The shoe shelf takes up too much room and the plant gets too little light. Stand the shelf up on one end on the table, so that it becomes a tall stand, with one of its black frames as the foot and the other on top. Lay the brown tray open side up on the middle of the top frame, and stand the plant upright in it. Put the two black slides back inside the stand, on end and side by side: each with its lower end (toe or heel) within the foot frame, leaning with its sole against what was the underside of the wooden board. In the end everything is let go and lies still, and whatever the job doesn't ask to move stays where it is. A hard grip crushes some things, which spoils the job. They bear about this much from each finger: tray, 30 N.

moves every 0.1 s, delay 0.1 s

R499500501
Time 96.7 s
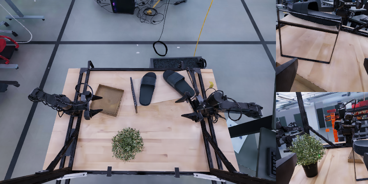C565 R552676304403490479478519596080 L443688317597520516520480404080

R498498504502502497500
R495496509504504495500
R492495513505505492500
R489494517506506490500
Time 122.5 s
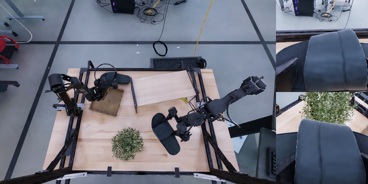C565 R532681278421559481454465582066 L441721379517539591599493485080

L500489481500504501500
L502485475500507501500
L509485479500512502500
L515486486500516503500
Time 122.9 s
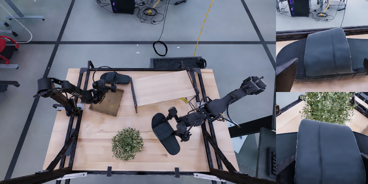C565 R532681278421559481454465582066 L442716371524539589597494477080

L518486490501518503500
L517487490501518503500
L517487490501518503500
L518486489501518503500
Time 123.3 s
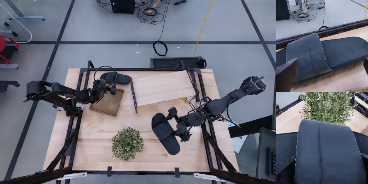C565 R532681278421559481454465582066 L449710367544540580588498452080

L510492494501511502500
L504497498501504500500
hold
hold
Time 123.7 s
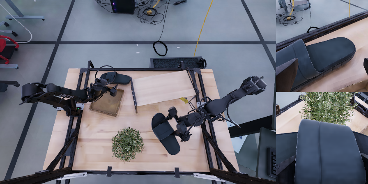C565 R532681278421559481454465582066 L452708366552540576583500444080

hold
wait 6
L502500500500501500500
L507503500499504501500
L514504499498509502500
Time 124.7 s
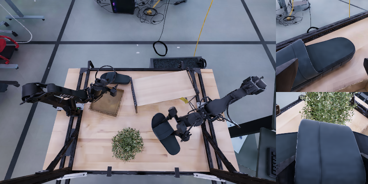C565 R532680278421559481454465582066 L453709366552541575582500443080

L522505498498513503500
L526506497498517503500
L529507497498519502500
L530508497498521502500
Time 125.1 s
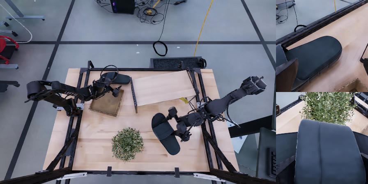C565 R532680278421559481454465582066 L462712365565545560568500426080

L530508496499523501500
L528506496500523500500
L525506495501522499500
L521504496501521498500
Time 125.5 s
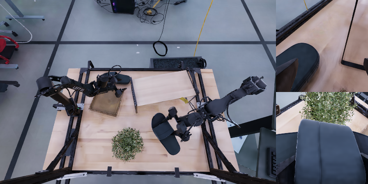C565 R532680278421559481454465582066 L473715364580546537542500409080

L516504496501519497500
L513502497502516497500
L508502497502511498500
L505500499501507498500
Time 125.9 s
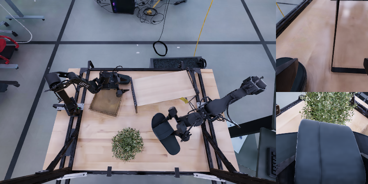C565 R532680278421559481454465582066 L478716363588543520522501402080

L502500499500503499500
hold
hold
hold
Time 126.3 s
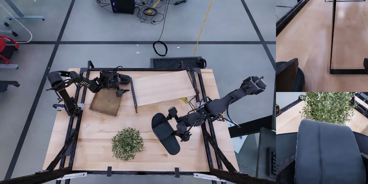C565 R532681278421559481454465582066 L479716362589542518519500402080

hold
L505501501500500500460
L509502501501500500460
L510503500501501500463
L509503501500500499483
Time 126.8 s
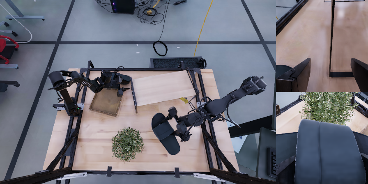C565 R532681278421559481454465582066 L482717362589542517519501402037

L508503501500500499494
L507502501
L506502501
L506502500
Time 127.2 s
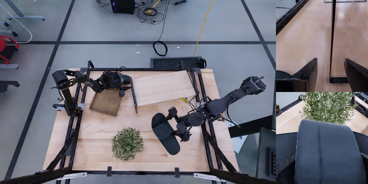C565 R532681278421559481454465582066 L484718363589541517519501402031

L504502500
L504501500
L504502501
L504501501
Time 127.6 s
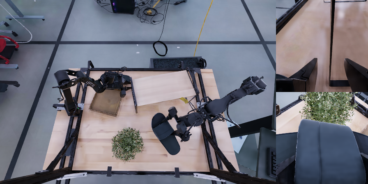C565 R532681278421559481454465582066 L486719363589541517519501402031

L504502501
L504502500
L504502500
L504501501
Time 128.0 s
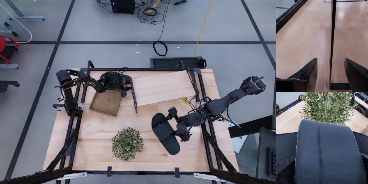C565 R532681278421559481454465582066 L487720363589541517519501402031

L504501501
L504502501
L504503501
L504502501
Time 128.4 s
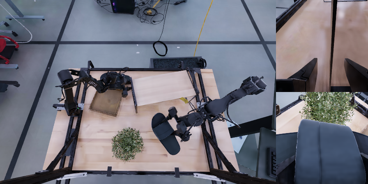C565 R532680278421559481454465582066 L489720363589541517519501402031

L504500500
hold
hold
hold
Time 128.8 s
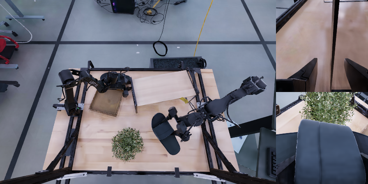C565 R532680278421559481454465582066 L490720364589541517519501402031

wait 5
L500501500500501500470
L500501500500501500470
L499500500500500500483
hold
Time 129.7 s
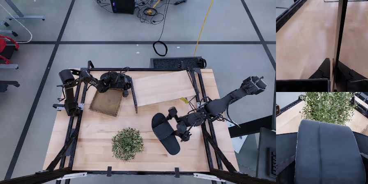C565 R532680278421559481454465582066 L490721364589541517519501402002

hold
hold
L499497498
L497494496
L495489494500498500499
